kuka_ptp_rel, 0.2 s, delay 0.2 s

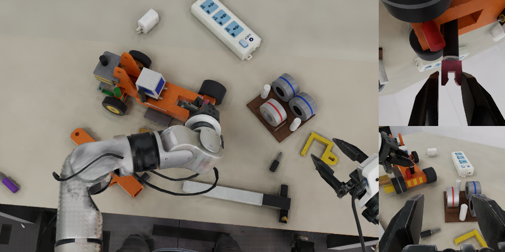R joints -6 -50 -22 -2 40 23 60, 306 -216 160, 68 71 -21, 72 -69 0, 47. L joints -88 29 -83 9 67 -28 -67, 389 18 99, 78 7 -62, 23 89 39, 20. Camera 60 -6 935, 32 5 -95, 15 -99 0

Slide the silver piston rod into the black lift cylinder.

R: GRIP(48.1)
L: PTP_REL {A1 2.32, A2 6.00, A3 2.52, A4 -1.61, A5 -0.48, A6 1.16, A7 7.49}
L: GRIP(4.1)
